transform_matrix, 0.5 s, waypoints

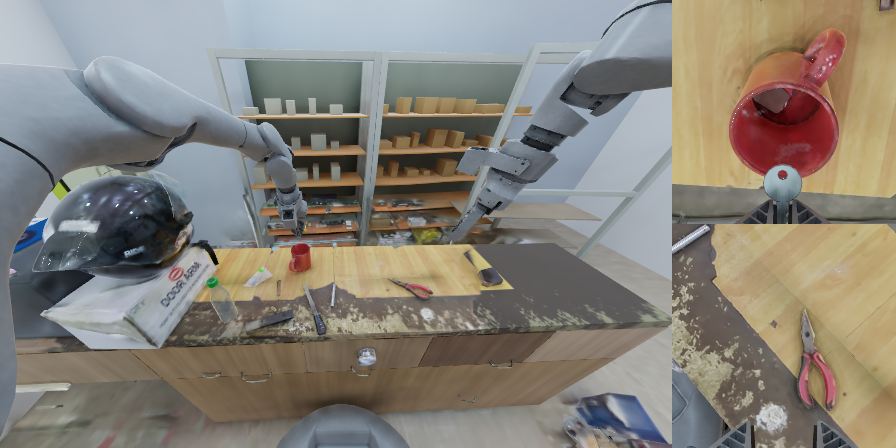R 471 -300 335, 17 20 -97, 76 -64 0, 32. L 700 178 176, 33 0 -94, -8 100 -3, 6. Base. Camera 47 27 636, 84 -1 -54, -1 -100 0
right matrix: 0.622 0.765 0.169 0.471 0.738 -0.644 0.200 -0.300 0.261 0.000 -0.965 0.335; gripper: 0.032
left matrix: -0.941 -0.083 0.328 0.700 -0.087 0.996 0.003 0.178 -0.327 -0.026 -0.945 0.176; gripper: 0.006
base: 0.000 0.000 0.000

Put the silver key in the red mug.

right matrix: 0.622 0.765 0.170 0.471 0.738 -0.644 0.200 -0.300 0.262 0.001 -0.965 0.335; gripper: 0.033
left matrix: -0.944 -0.080 0.319 0.702 -0.083 0.997 0.004 0.173 -0.319 -0.022 -0.948 0.117; gripper: 0.002
